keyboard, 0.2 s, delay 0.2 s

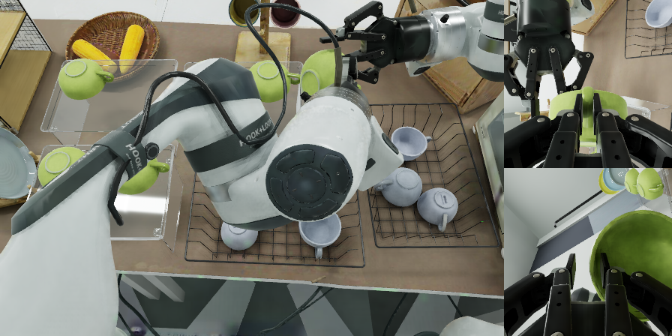R 114 476 483, -99 -1 -16, 8 84 -53, 30. L 141 481 400, 30 57 77, 3 80 -60, 12. Camera 855, -3 88 48, 100 3 0

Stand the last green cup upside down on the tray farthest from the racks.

R> d7 w1 L> x12
